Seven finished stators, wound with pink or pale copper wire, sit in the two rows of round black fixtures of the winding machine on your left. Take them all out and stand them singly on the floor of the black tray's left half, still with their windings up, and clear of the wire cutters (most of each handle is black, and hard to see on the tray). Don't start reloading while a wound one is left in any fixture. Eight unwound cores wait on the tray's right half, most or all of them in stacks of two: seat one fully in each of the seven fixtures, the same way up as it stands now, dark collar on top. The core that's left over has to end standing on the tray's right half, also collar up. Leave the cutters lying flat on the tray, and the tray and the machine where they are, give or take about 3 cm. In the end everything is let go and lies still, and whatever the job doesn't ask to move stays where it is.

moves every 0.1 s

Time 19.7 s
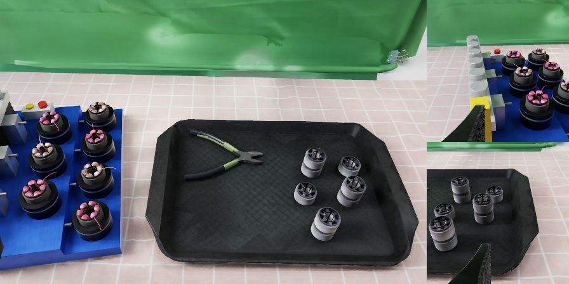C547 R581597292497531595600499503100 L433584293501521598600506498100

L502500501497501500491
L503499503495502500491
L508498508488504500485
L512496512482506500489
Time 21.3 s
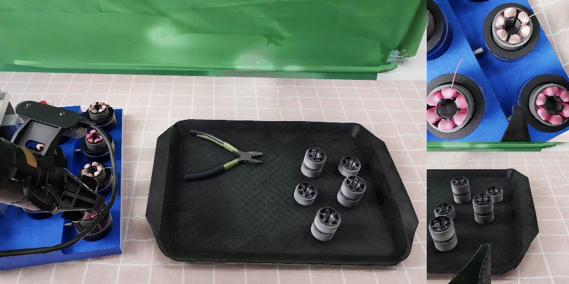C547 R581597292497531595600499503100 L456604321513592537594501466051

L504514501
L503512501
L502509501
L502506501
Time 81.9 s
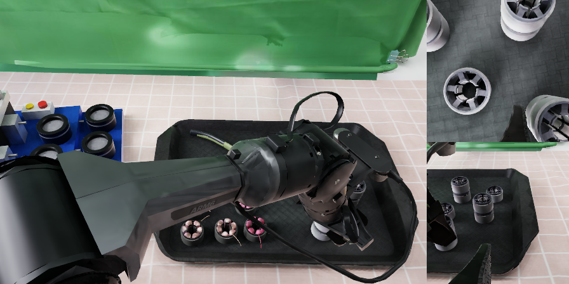C547 R581597292497531595600499503100 L550618323535591522552501414051

L499500500499500500476
L499500500499500500476
L500500500500500500487
L500500499500500500492
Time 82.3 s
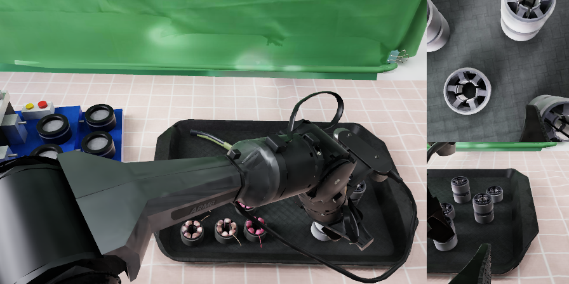C547 R581597292497531595600499503100 L550618323535591522552501414035

L500500500500500500493
L500500500500500500493
L500492500
L499484500
L482476506500494500490
L466467513500487499490
L445466523501480498490
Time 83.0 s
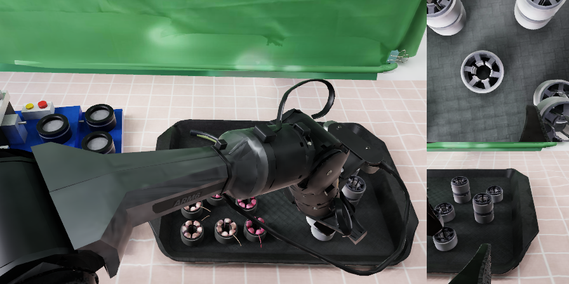C547 R581597292497531595600499503100 L544614324533591523558500418035

L430471530501476499490
L421477533502475499490
L421479534502475498490
L422479534503475498490
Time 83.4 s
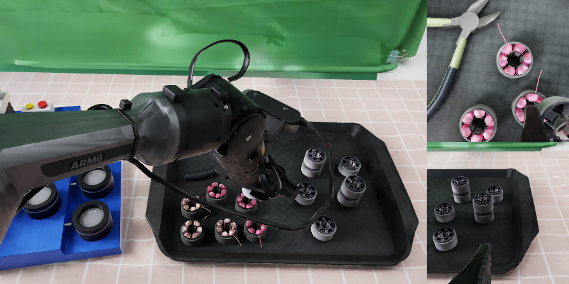C547 R581597292497531595600499503100 L517609334524592531578501438035

L423480534503475498490
L423481533503475498490
L421482533504475498490
L421484533504475498490
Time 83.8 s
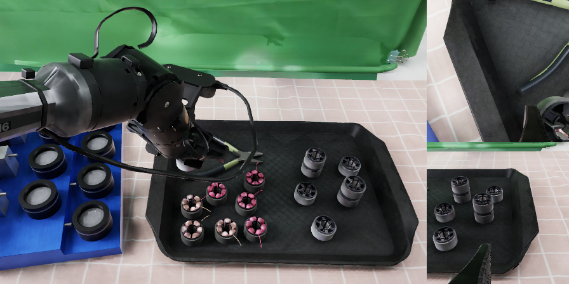C547 R581597292497531595600499503100 L490605344514592537593501462035

L421485532504475498490
L421486532503475499490
L421487532503475499490
L420488531503475500490
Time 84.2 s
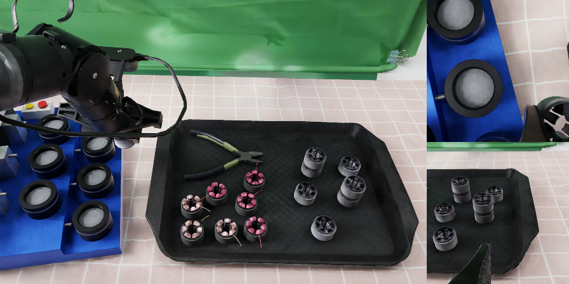C547 R581597292497531595600499503100 L463604354503591541600501490035

L420487531503476500490
L426489529502478500490
L433492526501479500490
L447500520501483500490
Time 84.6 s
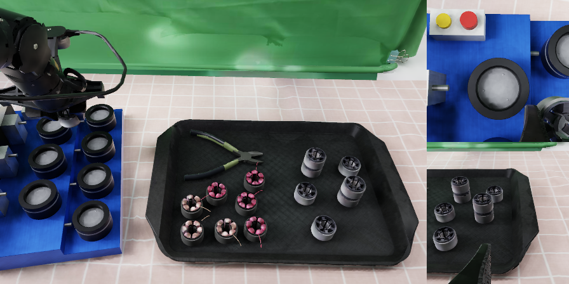C547 R581597292497531595600499503100 L439602362493590542599500515035

L459505516501486501490
L476508510501492501490
L489508508501496501490
L496502507
